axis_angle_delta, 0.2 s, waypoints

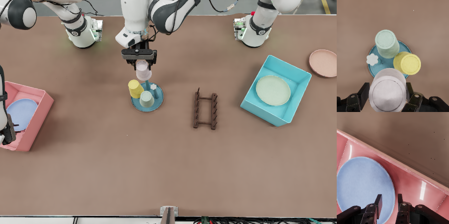R 610 -752 79, -33 -4 -94, 91 24 -33, 28. L 350 -115 224, 22 -3 -98, 1 -100 3, 61. Camera 866 22 1032, -34 -2 -94, -1 100 -2

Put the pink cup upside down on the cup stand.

right position: 0.4 -0.4 -0.8; rotation: -0.72 -0.02 0.69 2.8; gripper: 2.8
left position: -0.3 0.7 -0.2; rotation: 0.79 -0.61 0.04 0.9; gripper: 2.1
